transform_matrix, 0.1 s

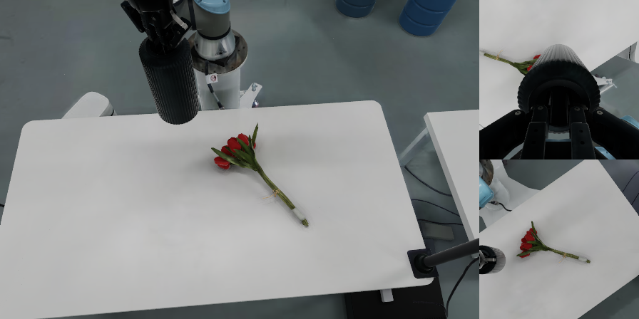R 444 135 478, 0 0 -100, -12 -99 0, 19. Camera 825 457 976, -40 -17 -90, -41 91 1
matrix: 0.992 -0.124 0.004 0.444 -0.124 -0.992 0.001 0.135 0.004 -0.002 -1.000 0.478; gripper: 0.019

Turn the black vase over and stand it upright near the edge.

matrix: 0.992 -0.124 0.004 0.455 -0.124 -0.992 0.001 0.143 0.004 -0.001 -1.000 0.390; gripper: 0.040
